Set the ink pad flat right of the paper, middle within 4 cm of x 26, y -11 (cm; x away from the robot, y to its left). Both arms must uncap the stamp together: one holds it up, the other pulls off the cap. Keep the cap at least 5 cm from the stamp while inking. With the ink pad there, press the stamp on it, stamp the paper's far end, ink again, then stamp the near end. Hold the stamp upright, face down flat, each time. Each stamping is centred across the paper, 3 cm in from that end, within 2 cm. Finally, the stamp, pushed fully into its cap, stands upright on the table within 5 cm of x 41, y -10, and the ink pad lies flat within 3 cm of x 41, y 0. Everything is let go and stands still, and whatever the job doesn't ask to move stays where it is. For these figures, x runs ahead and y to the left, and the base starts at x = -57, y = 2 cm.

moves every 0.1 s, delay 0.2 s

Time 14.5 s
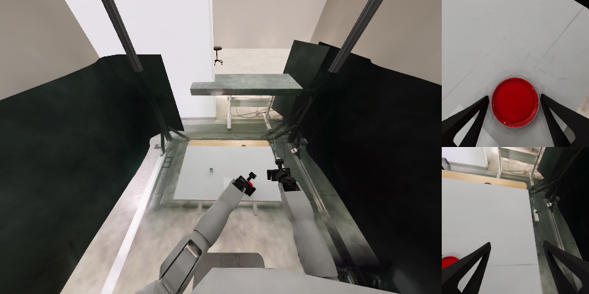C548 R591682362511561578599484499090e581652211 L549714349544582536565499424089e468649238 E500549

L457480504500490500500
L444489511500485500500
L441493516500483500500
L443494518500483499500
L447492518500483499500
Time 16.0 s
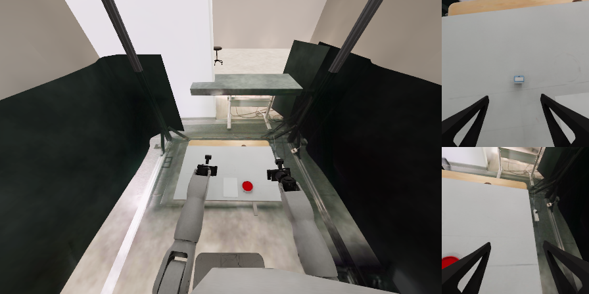C548 R591682362511561578599484500090e581652211 L478699374506582557599501487089e468650233 E500549

L502497502
hold
hold
L498500500
hold
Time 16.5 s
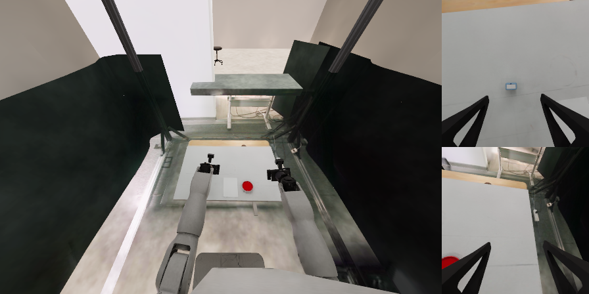C548 R591682362511561578599484499090e581652211 L482700376509583555599499486089e469649238 E500549

hold
hold
hold
L498509505496499501475
L497517509492497501475
L499520511493497501487
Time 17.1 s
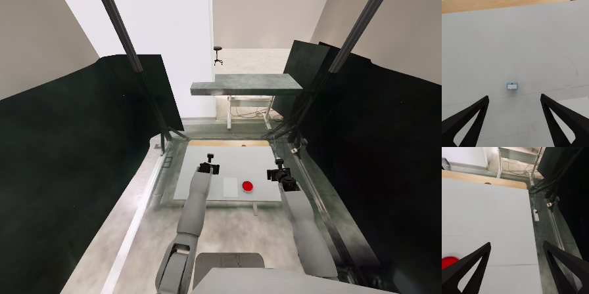C548 R591682362511561578599484499090e581652211 L481701376508583555599499486083e469649239 E500549

L504513515
L509512514e497495517
L508515511e494495514
L504510506
L494503503
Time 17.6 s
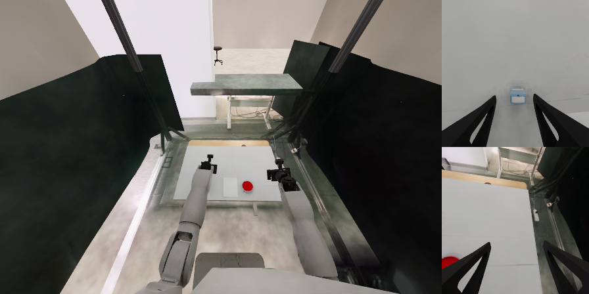C548 R591682362511561578599484499090e581652211 L481710380506587549599499489063e470646246 E500549

L496499502
L500498502
L501498502
L501499501
hold
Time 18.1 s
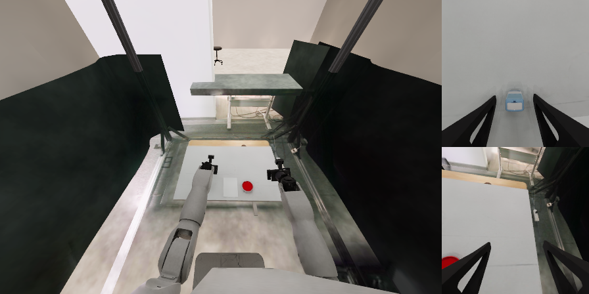C548 R591682362511561578599484499090e581652211 L481713381506587548599500489063e468646248 E500549

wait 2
L501500501500500500460
L501499501500500500460
L501500500500500500460
L500501499500500500471
L500501499500500500478
L500501499500500500478
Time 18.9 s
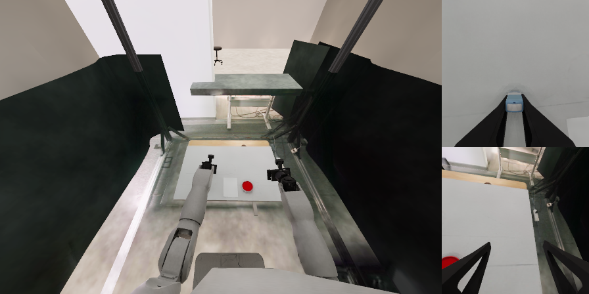C548 R591682362511561578599484499090e581652211 L481712382506587549599500489023e468646248 E500549

L500501500500500500478
R490501497503493501500 L500487500
R479501493506486501500 L500474500
R470505486508479502500 L505464495502506499490
R468506483509476502500 L508463490504512499490
R466504482509474503500e536493483 L509472480506520499490e387492497
